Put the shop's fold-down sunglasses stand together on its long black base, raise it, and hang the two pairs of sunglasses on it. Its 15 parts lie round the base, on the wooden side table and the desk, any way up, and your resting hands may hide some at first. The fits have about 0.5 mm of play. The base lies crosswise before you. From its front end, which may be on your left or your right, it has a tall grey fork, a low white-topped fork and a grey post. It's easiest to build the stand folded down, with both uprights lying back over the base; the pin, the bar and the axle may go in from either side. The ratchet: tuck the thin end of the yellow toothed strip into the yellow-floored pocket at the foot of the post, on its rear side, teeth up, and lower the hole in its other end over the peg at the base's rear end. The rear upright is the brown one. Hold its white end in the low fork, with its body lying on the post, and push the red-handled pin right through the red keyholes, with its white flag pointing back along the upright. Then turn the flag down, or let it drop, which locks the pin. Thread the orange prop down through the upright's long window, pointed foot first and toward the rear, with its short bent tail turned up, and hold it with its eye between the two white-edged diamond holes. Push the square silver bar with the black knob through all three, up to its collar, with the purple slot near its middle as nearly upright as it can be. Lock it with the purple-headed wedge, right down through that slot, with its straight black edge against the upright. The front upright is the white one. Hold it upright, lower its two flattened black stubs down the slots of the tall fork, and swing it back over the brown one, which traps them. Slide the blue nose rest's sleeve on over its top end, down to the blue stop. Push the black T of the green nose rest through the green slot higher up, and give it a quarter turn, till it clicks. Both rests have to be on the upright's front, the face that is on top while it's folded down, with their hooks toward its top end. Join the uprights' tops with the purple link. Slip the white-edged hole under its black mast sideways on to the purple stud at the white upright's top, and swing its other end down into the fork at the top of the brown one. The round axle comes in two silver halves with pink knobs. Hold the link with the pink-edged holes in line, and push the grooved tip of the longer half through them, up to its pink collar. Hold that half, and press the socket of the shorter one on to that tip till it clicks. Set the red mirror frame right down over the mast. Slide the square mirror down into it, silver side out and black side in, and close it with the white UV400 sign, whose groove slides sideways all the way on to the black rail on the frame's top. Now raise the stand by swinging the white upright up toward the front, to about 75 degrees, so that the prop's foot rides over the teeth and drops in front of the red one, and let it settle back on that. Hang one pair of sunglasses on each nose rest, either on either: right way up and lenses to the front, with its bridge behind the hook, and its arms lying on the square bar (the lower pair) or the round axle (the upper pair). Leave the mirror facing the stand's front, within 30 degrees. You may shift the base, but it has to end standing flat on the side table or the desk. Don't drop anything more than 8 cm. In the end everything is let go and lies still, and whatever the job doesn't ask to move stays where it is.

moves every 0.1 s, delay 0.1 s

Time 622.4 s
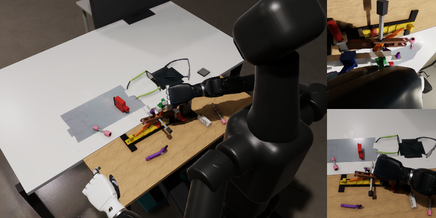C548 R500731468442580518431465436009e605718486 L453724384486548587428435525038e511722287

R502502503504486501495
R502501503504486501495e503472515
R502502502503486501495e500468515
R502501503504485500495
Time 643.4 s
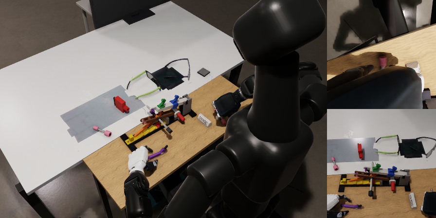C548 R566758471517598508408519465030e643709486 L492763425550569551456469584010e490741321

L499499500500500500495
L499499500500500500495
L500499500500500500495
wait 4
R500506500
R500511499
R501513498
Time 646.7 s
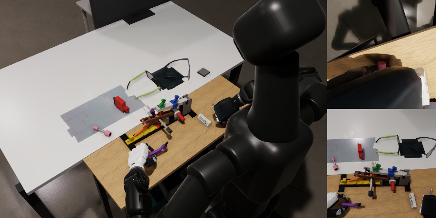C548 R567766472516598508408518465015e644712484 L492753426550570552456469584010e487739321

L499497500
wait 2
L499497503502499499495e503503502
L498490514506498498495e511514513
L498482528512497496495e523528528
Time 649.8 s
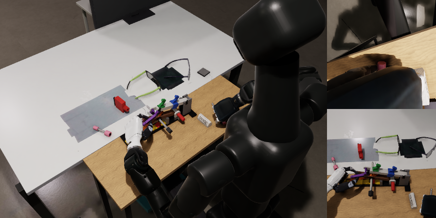C548 R567766472516598508408518465015e644712484 L488738452553539575441453566009e509757357

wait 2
L497500503500502499495
L494500506500503498495
L493499506
L494499503
L497499502
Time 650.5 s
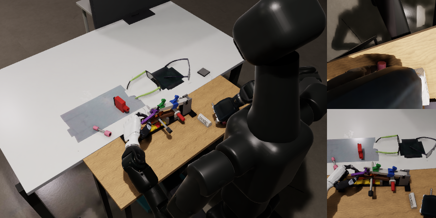C548 R567766472516598508408518465015e644712484 L486738455555538574442454567009e507756359

L497500502
L497499501
L497498500
L498497499
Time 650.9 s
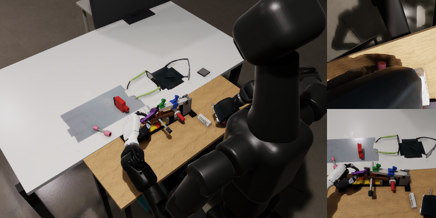C548 R567766472516598508408518465015e644712484 L486738455555538574442454567009e507756359

L498496499
L499498500495500496495
L499500501490501493495
L499499502490501494495
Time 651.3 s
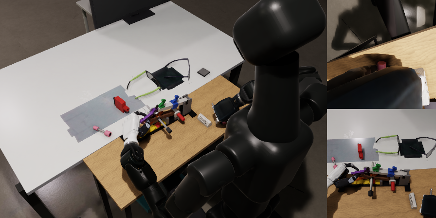C548 R567766472516598508408518465015e644712484 L485738456558540571439465571009e505755361

L497498502492501495495
L498498501496500498496
L498498500e499499504
hold
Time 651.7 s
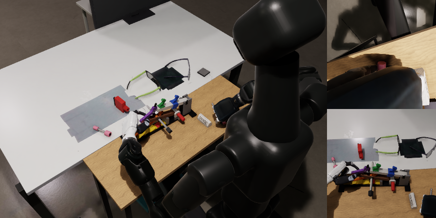C548 R567766472516598508408518465015e644712484 L485738456560542568438471573009e503754363

hold
hold
hold
L499500501499504499496
L499499503497507498496
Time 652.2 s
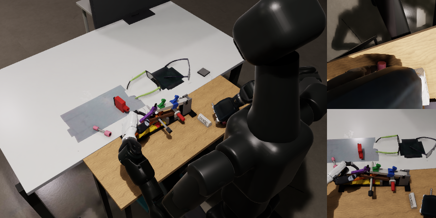C548 R567766472516598508408518465015e644712484 L485738456562542566440472575009e502754363

L498501503501505493496
L497501502507501489496
L499505501509499486496e519506505
L500507501509499485496e521507506
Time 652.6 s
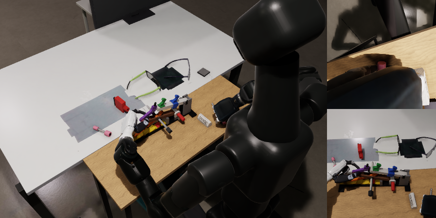C548 R567766472516598508408518465015e644712484 L485738457568531566440473575009e503754365

L501506501509499484496
L501506502509499484496
L500504501505499490496
L499502500501499496496
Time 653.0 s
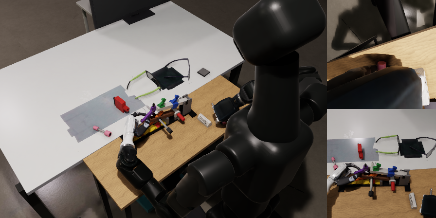C548 R567766472516598508408518465015e644712484 L485739458572511568435476572009e509755367

hold
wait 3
R500478498
R499455496498501499490
R487447486495500502490
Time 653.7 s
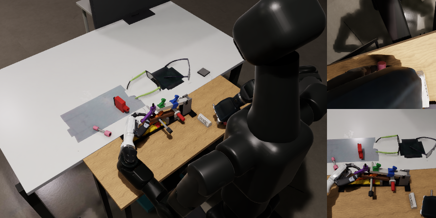C548 R568757468520598502408519465015e640710487 L485739458572511569435477572009e509756367

R477450478492499505490
R470456470492496507490
R467458471494494509490e463487514
R463459470495492513490e462488512
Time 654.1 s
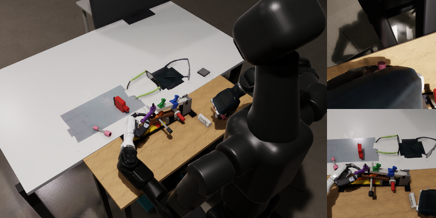C548 R558741457512599491409507459015e630705491 L485739458572510569435477572009e509756367

R461460472497491515490
R461461471498491516490
R461461471498491518490
R462461470498491519490
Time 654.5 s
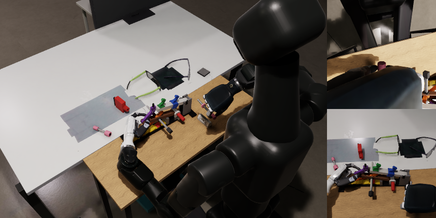C548 R543727446492599487415486449015e616703493 L485739458572510569435477572009e509756367

R464462470498492518490
R467461470498492519490
R469461470497491519490e462514490
R471462472497492519490e464518487
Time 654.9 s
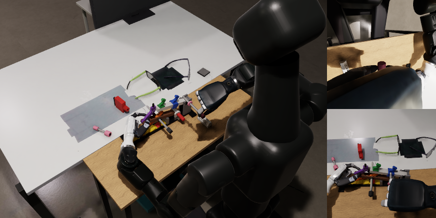C548 R530712435469593482427464442015e603706491 L485739458572510569435477572009e509756367

R472463471496493519490
R476465472496493518490
R478464472496493518490
R480463474496493518490e467520478
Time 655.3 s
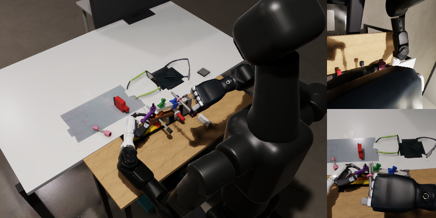C548 R522700426451583475441447439015e592711486 L485739458572510569435477572009e509756367

R482462474496493518490e466523474
R483463474494494518490
R485465476494494518490
R486467478494495518490
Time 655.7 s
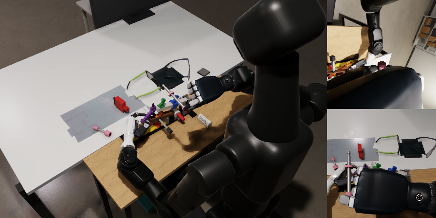C548 R515684416434567466463431438015e582717478 L485739458572510569435477572009e509756367

R487469480494495518490e479517475
R486473481494495517490e482521472
R484476485493497517490
R477496492493499513490
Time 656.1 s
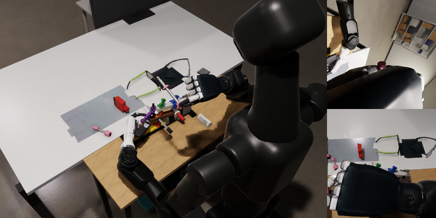C548 R508671409419542458488419442015e576725468 L485739458572510569435477572009e509756367

R472515498494501509490
R477521502495501503490
R485526504497501498490
R487531507499502496490
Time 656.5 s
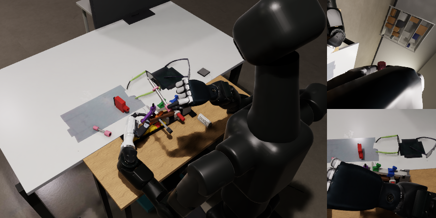C548 R501677410417535457493416446015e578732462 L485739458572510569435477572009e509756367

R486537509499503494490e517508503
R491525508499503495490e512502507
R493525509500502495490
R493530509499502494490
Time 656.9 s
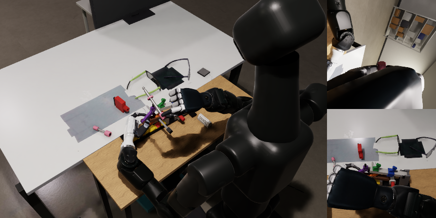C548 R497689412419540458486416447015e583735462 L485739458572510569435477572009e509756367

R492539510499503492490
R496526507500502495490
R498525506499501494490e511501506
R498530506499501493490e513501507
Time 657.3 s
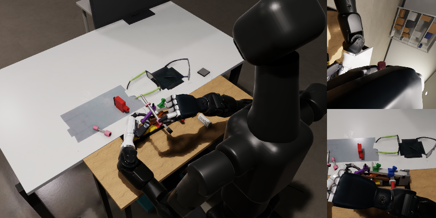C548 R496699413421545459479417448015e587738462 L485739458572510569435477572009e509756367

R497539510499502491490
R499539510499502491490
R501540509498502490490
R502539509498502491490
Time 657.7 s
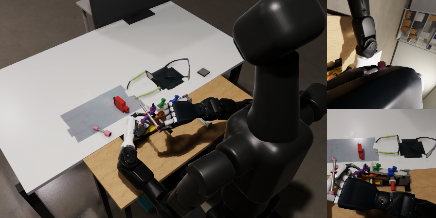C548 R495714417426554460469419450015e592739463 L485739458572510569435477572009e509756367

R504539508498501491490
R507540507498501490490e517502505
R508540507498502490490e517501506
R508538508499502490490
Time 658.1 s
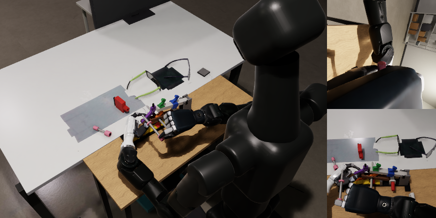C548 R497729418433562459459423452015e598741463 L485739458572510569435477572009e509756367

R508534508499502491490
R507529506499502493490
R506524505498501494490
R504516503499500496490
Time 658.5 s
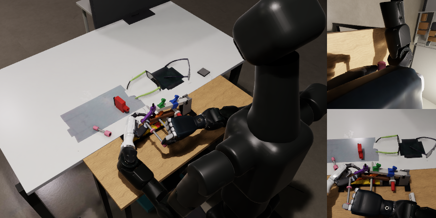C548 R500740421439567459450427454015e602742464 L485739458572510569435477572009e509756367

R501511506500501497490
R499509508
R498511510499501497490e500493509
R497512511500501496490e499492510
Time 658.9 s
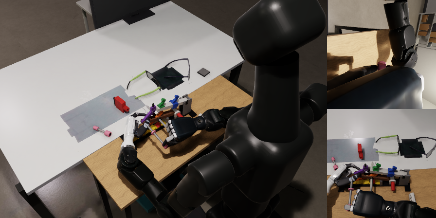C548 R500742421440567456450426455015e603741464 L485739458572510569435477572009e509756367

R497513512502502496490
R497512513501503497490
R498511512500502497490
R498511511500502497490e500494508
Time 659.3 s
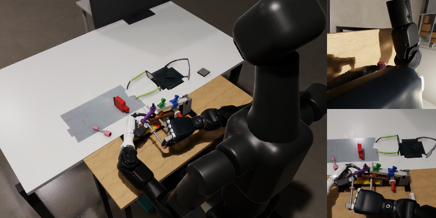C548 R499744423441568456449427455015e602740466 L485739458572510569435477572009e509756367

R499510510501502497490e500494507
R499509510502502497490
R499508510501503497490
R499507508501502497490
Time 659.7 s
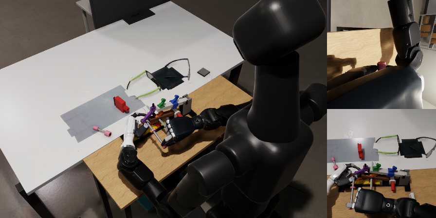C548 R499744424442569456448427455015e602739467 L485739458572510569435477572009e509756367

R499507507501502497490
R500507507501502498490
R500504504
R500502502
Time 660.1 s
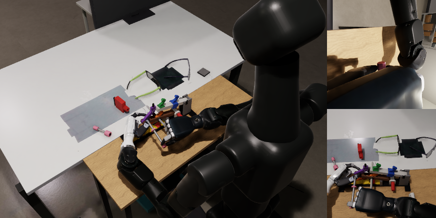C548 R499746425442570458447428455015e602738468 L485739458572510569435477572009e509756367

hold
hold
R503503495
R506504490
R506503489
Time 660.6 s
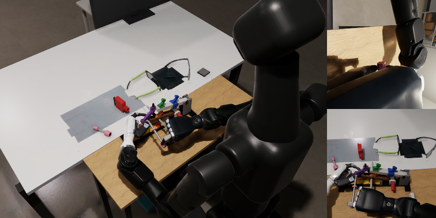C548 R500748425443571459444430456015e603739467 L485739458572510569435477572009e509756367

R506500486
R505494486499498502490
R504492485499498503490
R505490486496496501490
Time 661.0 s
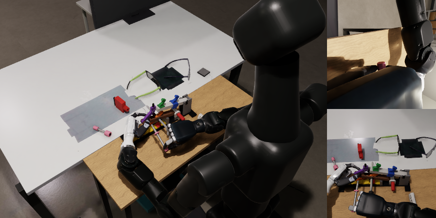C548 R502751423444572459442431457015e605740466 L485739458572510569435477572009e509756367

R506490487492495498490
R504489490493496499490
R504488491491496497490
R505487490487494494490
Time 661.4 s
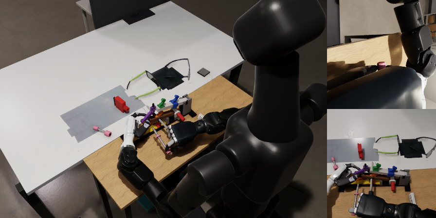C548 R504751421451572451437431463015e605741466 L485739458572510569435477572009e509756367

R503488492492495498490
R499488496498497502490
R499489495499498503490
R499489494499498503490
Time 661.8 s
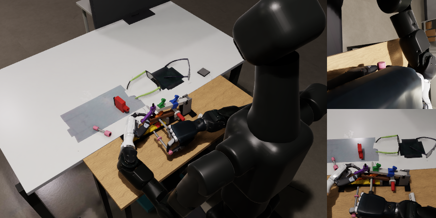C548 R505751420455570444435432466015e605740466 L485739458572510569435477572009e509756367

R499490494499498503490
R499490494499497504490
R499492495500498503490
R499494497
R499497498
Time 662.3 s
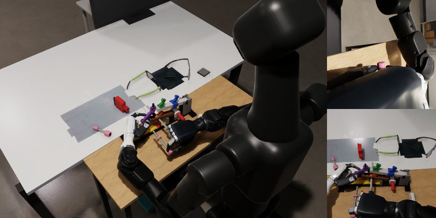C548 R505749419455569443437430465015e605740466 L485739458572510569435477572009e509756367

hold
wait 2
L501501501498500503496
L502501501496501506496
L502501500495501507496
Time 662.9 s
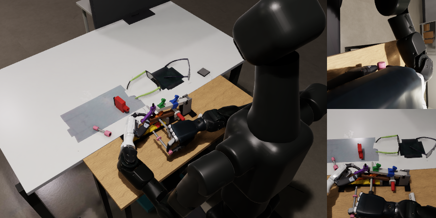C548 R505749419455569443437430465015e605740466 L485739458571512569435477572009e509756367

L502502500494501508496
L503503500494501508496
L503502500494501508496
L502502500494502508496
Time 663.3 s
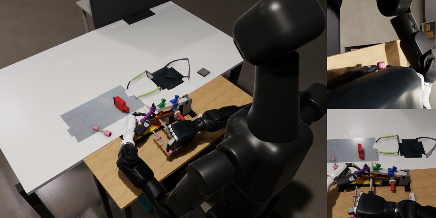C548 R505749419455569443437430465015e605740466 L485740458569524568436476573009e507755366

L502502499494502509496
L502502500496501506496
L502502500498501503496
L503503500
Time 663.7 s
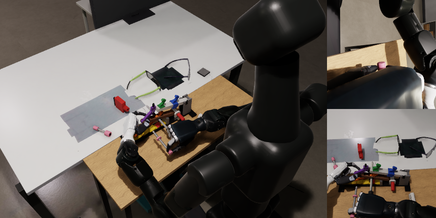C548 R505749419455569443437430465015e605740466 L485740458568530567438475574009e505755366

L503503500
L502503500
L502503500
L501502499
L501502499
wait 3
L500500500502500497496
L500500501504500493496
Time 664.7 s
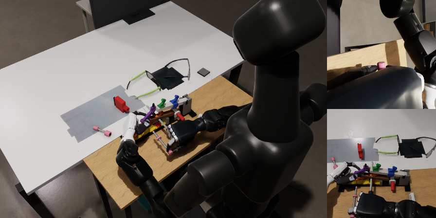C548 R505749419455569443437430465015e605740466 L485740458568531567439474575009e505755366

L501500501504500494496
L500502501502499496496
L501501501501499497496
L501500501501499497496
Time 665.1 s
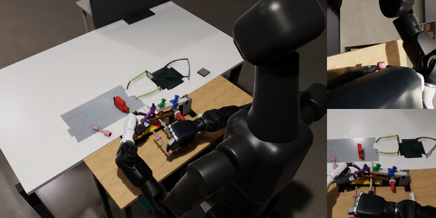C548 R505749419455569443437430465015e605740466 L485740458569527567438474574009e506755366

L501500501501499497496
R496498504499499500490 L501500501501499497496
R491496508499498500490
R489495512
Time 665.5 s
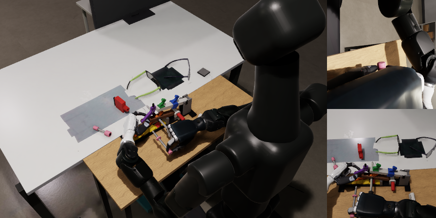C548 R503748421456568442438430465015e603738468 L485740458569526568437474574009e506755366

R490495512501498501490
R493497508e492486513
R494499507e493486513
R496500508
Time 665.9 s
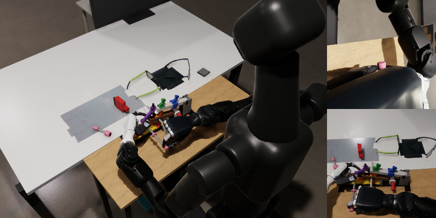C548 R501746422456568441440429464015e600735470 L485740458569525568437475573009e506755366

R496501509
R496501508
R496501507
R496500506e495489509
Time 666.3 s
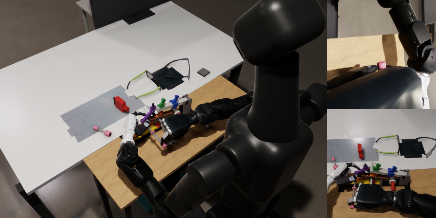C548 R499747426456568442439430463015e599733473 L485740458569525568437475573009e507755366

R498499504e496490509
R499500504
R500500503
hold
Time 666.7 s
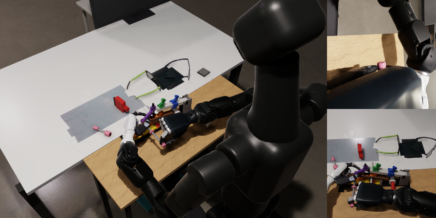C548 R498746426456568441440429463015e598731474 L485740458569525568437475573009e507755366

hold
hold
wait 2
R500501501499501499490 L502502500
R501501501 L503503501499501500496
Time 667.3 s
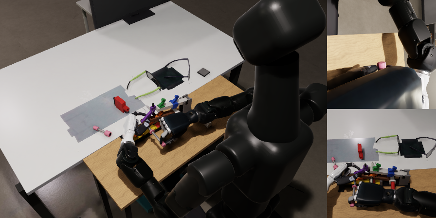C548 R498747426456568441439429464015e598731475 L485740458569525568437475573009e507755366

R501501501 L503502501
L502502501
L502503501
L502503501
L502503500
L502503500
L502503500
L502503500
L501502500
L502502501
L502502501
L502502500
L502502500
L502502501
L501502501
L501502501
L502502500498502500496
L502502500497503499496
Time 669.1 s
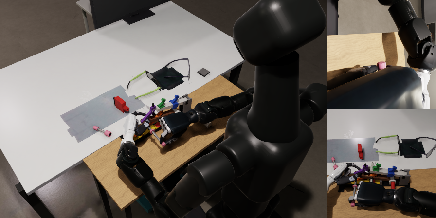C548 R498747427456568442438430464015e598731475 L485740458569525568437476574009e506755366

L502502499496503498496
L502502499496504499496
L502501499497504499496
L501500498497504499496
